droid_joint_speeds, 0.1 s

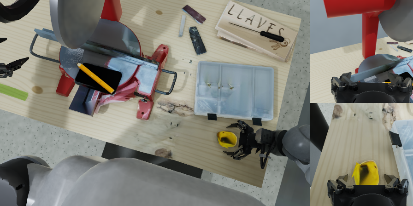R joints 12 6 -84 113 20 -7 -44, 262 -242 7, -5 45 -89, 99 11 0, 89. L joints 134 -48 -112 -123 -52 35 50, 295 442 307, 74 -34 -59, -40 -92 2, 89. Camera 122 -10 1020, 19 6 -98, 29 -96 0

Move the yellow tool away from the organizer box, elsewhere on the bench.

[-0.02, 0.03, -0.01, -0.02, 0.00, 0.01, 0.04, 0.00, 0.00, 0.00, 0.00, 0.00, 0.00, 0.00, 0.00, 0.00]
